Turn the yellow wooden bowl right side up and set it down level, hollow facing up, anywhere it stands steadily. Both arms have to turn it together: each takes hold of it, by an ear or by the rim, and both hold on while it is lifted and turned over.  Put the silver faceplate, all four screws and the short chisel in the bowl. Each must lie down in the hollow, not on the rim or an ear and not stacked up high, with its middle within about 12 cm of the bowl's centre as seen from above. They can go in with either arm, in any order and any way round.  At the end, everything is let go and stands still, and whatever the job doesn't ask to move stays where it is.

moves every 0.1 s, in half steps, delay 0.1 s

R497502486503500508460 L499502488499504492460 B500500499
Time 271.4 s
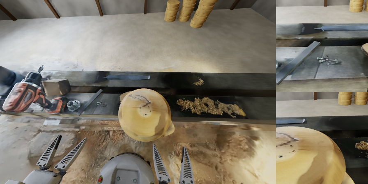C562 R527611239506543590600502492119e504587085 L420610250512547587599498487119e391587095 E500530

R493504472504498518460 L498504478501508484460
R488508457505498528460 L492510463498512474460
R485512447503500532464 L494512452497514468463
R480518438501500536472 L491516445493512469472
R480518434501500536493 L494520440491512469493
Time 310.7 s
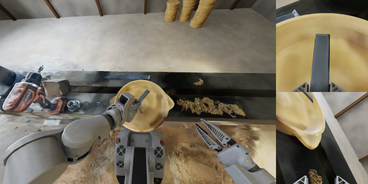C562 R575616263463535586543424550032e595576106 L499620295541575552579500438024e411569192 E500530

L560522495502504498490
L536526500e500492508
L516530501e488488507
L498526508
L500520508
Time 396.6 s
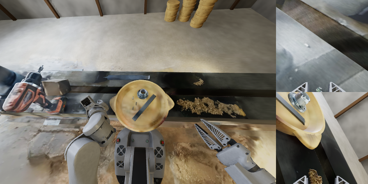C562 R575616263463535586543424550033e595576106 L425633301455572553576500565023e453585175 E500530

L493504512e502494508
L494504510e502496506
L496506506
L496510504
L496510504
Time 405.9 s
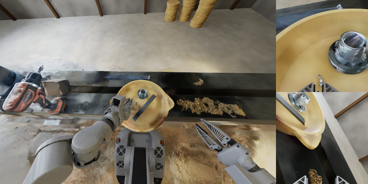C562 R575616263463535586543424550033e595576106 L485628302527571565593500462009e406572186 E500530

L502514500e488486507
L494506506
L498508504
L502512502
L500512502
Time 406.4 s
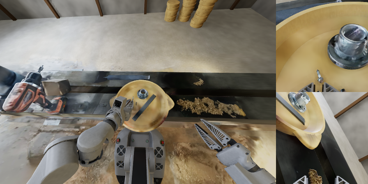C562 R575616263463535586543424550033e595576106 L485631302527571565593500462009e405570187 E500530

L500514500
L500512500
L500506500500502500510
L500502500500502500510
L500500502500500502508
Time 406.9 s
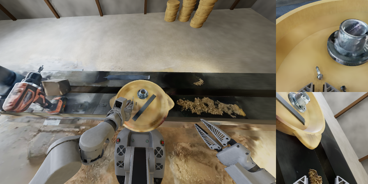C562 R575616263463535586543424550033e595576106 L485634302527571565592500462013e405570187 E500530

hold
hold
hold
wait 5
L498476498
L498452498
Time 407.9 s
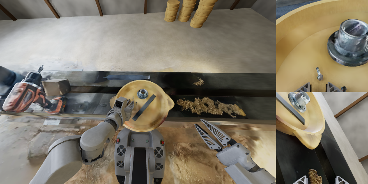C562 R575616263463535586543424550033e595576106 L485633302526571565593501462018e404570187 E500530

L489430483504508496500
L478424465506514496500
L460446452506516498500
L457470444506518498500e409458444
L458484450506516498500e417454446
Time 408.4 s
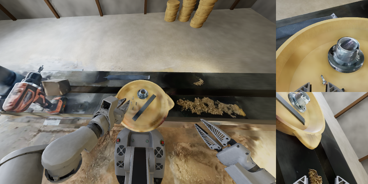C562 R575616263463535586543424550033e595576106 L480618296534568565589500454018e394566181 E500530

L452480454506514498500
L451478448506516496500
L458484452506514498500
L457490448506514498500
L457482444506518496500
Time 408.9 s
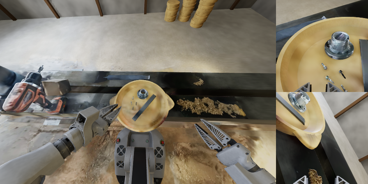C562 R575616263463535586543424550033e595576106 L470611285545562564582500443018e377554167 E500530

L459490446504516498500
L464498450502514498500
L472498453502512498500
L474502457502510498500e488484451
L480506463500510498500e494504456
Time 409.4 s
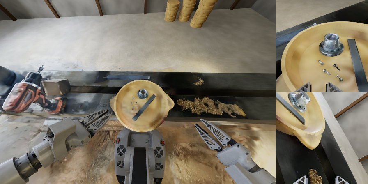C562 R575616263463535586543424550033e595576106 L460604276554557562575502433018e368540153 E500530

L492510468498508496500
L493502478
L493498482500504498500
L495498482
L493498484500504498500e501514480
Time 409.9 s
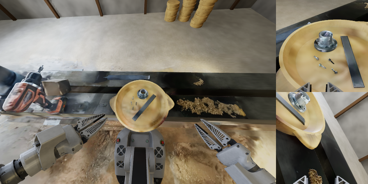C562 R575616263463535586543424550033e595576106 L457604271558556559571501430018e367540146 E500530

L495498486500504498500e501518480
L495498486500504496500
L495498488
L498500492
L502500496
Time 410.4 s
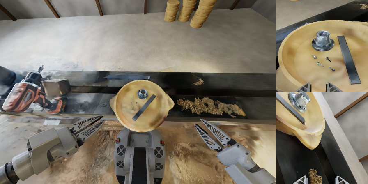C562 R575616263463535586543424550033e595576106 L455603268560555558570500428018e367541142 E500530

L504498498
L504496498
L504496498
L504496498
L504496498
L504496498
L504498500
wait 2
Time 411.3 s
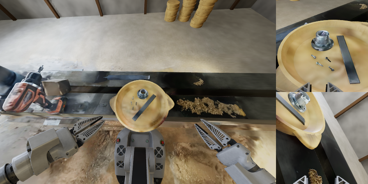C562 R575616263463535586543424550033e595576106 L455603268560555558569500428018e367541142 E500530

hold
hold
hold
hold
hold
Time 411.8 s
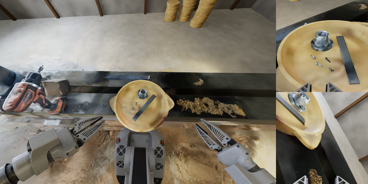C562 R575616263463535586543424550033e595576106 L455603268560555558569500428018e367541142 E500530

hold
hold
hold
hold
hold
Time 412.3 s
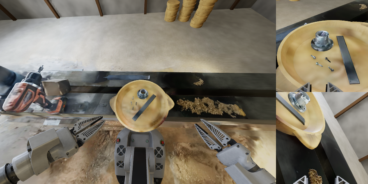C562 R575616263463535586543424550033e595576106 L455603268560555558569500428018e367541142 E500530

hold
hold
hold
hold
hold
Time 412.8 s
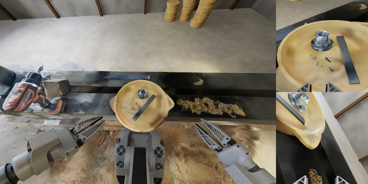C562 R575616263463535586543424550033e595576106 L455603268560555558569500428018e367541142 E500530

done
